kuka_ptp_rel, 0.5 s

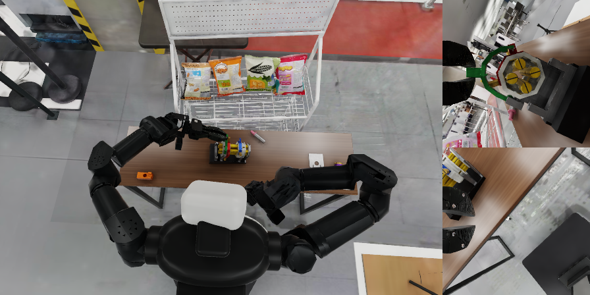R joints 73 -121 -62 -151 49 -31 58, 231 -98 189, 24 24 -94, -72 70 0, 14. L joints -66 41 -80 -79 -106 -21 47, 481 -9 187, -3 -94 -35, 90 12 -41, 16. Camera 4 -26 1327, 35 2 -94, 5 -100 -1

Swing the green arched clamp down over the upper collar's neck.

R: GRIP(14.4)
L: PTP_REL {A1 1.72, A2 3.20, A3 -0.71, A4 -5.77, A5 -5.07, A6 6.45, A7 -2.97}
L: GRIP(0.0)
